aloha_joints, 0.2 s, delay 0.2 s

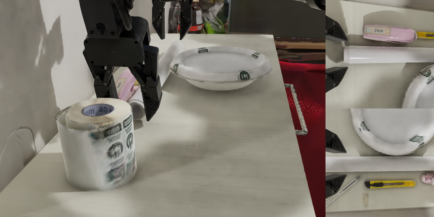R joints -79 -39 78 -89 0 49 82, 532 -172 66, 0 15 -99, 100 -2 0, 40. L joints -66 41 -65 -83 2 34 -78, 538 177 22, 0 -35 -94, -100 1 0, 49. Camera 367 759 286, 19 -90 -40, -98 -19 -3
[-1.156, 0.722, -1.132, -1.446, 0.027, 0.592, -1.357, 0.47, -1.382, -0.680, 1.354, -1.562, 0.000, 0.852, 1.438, 0.39]

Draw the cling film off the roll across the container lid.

[-1.154, 0.707, -1.139, -1.442, 0.021, 0.601, -1.350, 0.49, -1.375, -0.683, 1.354, -1.552, 0.000, 0.840, 1.432, 0.38]
